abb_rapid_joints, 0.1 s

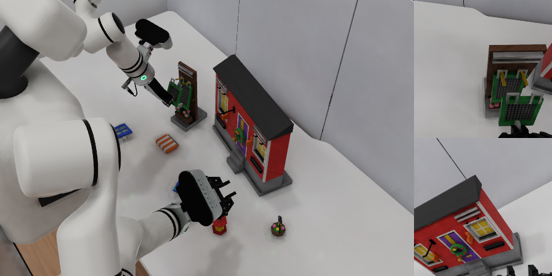R joints -16 93 -155 -115 -67 40 125, 303 -160 161, 86 21 -46, -5 -87 -50, 22. L joints -72 -77 -9 -107 -41 64 62, 374 177 125, 44 7 -90, 15 -99 0, 6. Camera -104 -627 989, 41 54 -73, 80 -60 0
T_ROB_R: MoveAbsJ [-16.1,92.8,-154.8,-115.0,-67.1,40.4,125.0], vmax, fine, tool0;
T_ROB_R: g_MoveTo 21.9;
T_ROB_L: MoveAbsJ [-71.8,-76.9,-9.4,-107.2,-41.3,64.3,61.9], vmax, fine, tool0;
T_ROB_L: g_MoveTo 5.7;

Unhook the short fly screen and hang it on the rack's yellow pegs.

T_ROB_R: g_MoveTo 21.8;
T_ROB_L: MoveAbsJ [-71.4,-75.7,-9.4,-106.9,-42.0,63.0,62.7], vmax, fine, tool0;
T_ROB_L: g_MoveTo 2.0;
